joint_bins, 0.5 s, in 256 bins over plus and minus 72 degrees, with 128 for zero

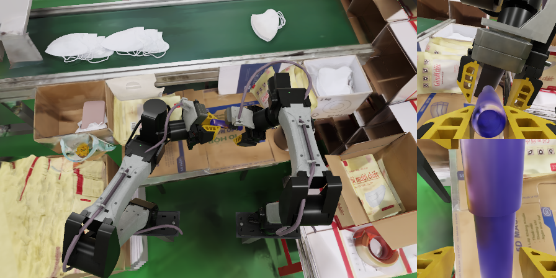R joints 2 83 72 -75 -40 -92, 252 -83 204, 4 65 -76, 99 7 11, 52. L joints -16 60 36 5 57 8, 242 -17 260, 26 -95 -18, -95 -28 12, 21. Camera -117 -5 967, 41 1 -91, 2 -100 0

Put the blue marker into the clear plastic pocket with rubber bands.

109 125 141 105 128 118 141 156 120 144 76 147 152 0
